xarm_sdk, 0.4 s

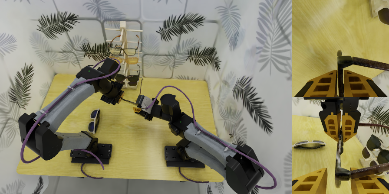R 175 10 185, 40 88 -26, 90 -32 29, 26. L 210 93 184, 21 -25 -94, 85 -43 30, 5. Camera -195 -49 871, 52 2 -86, 4 -100 0
right.set_servo_cartesian([174.6, 10.1, 185.4, 132.1, -67.4, 116.0])
right.set_gripper_position(235)
left.set_servo_cartesian([209.9, 92.7, 184.1, 162.2, 7.3, 61.0])
left.set_gripper_position(42)

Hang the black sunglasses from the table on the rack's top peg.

right.set_servo_cartesian([175.8, 10.5, 187.9, 131.3, -67.4, 116.3])
right.set_gripper_position(241)
left.set_servo_cartesian([210.0, 92.6, 184.2, 162.2, 7.4, 61.0])
left.set_gripper_position(0)
